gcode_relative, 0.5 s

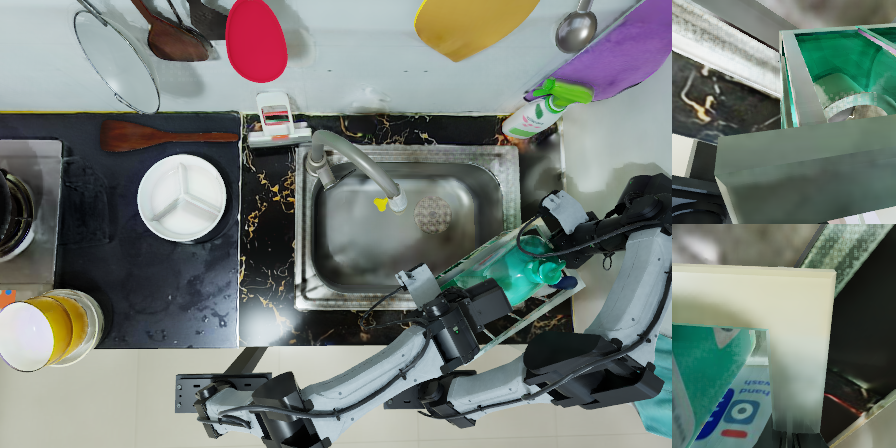R 319 -453 121, -9 14 -99, 54 -82 -16, 4. L 183 -223 114, -9 -25 -96, 53 -83 16, 3. Camera 301 0 873, 8 -2 -100, -1 -100 2

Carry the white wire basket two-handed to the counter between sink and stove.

T1 G91 G1 X0.0 Y0.4 Z11.1 A-1.9 B-1.8 C-0.8 S0.0
T2 G91 G1 X2.6 Y0.7 Z14.5 A-1.4 B-0.7 C-0.1 S0.0
